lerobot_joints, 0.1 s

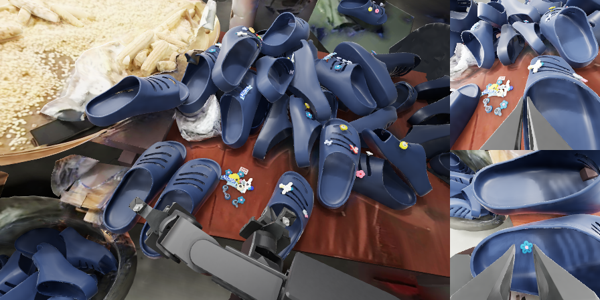R joints -59 -4 85 -49 -56 -7 46, 557 123 48, 40 31 -86, 76 -64 13, 30. L joints 37 5 -60 60 20 21 -24, 554 -147 75, 80 -43 -43, -54 -83 -18, 6. Camera 407 60 645, 50 -17 -85, -13 -98 12
{"right_j1.pos": -58.7, "right_j2.pos": -3.9, "right_j3.pos": 85.2, "right_j4.pos": -49.4, "right_j5.pos": -55.6, "right_j6.pos": -7.0, "right_j7.pos": 46.3, "right_grip.pos": 30, "left_j1.pos": 36.5, "left_j2.pos": 5.4, "left_j3.pos": -60.4, "left_j4.pos": 59.6, "left_j5.pos": 20.0, "left_j6.pos": 20.8, "left_j7.pos": -23.7, "left_grip.pos": 6}

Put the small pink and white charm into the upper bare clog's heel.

{"right_j1.pos": -58.7, "right_j2.pos": -3.6, "right_j3.pos": 85.2, "right_j4.pos": -49.9, "right_j5.pos": -55.9, "right_j6.pos": -6.9, "right_j7.pos": 46.3, "right_grip.pos": 30, "left_j1.pos": 36.5, "left_j2.pos": 5.4, "left_j3.pos": -60.4, "left_j4.pos": 59.6, "left_j5.pos": 20.0, "left_j6.pos": 20.8, "left_j7.pos": -23.7, "left_grip.pos": 0}
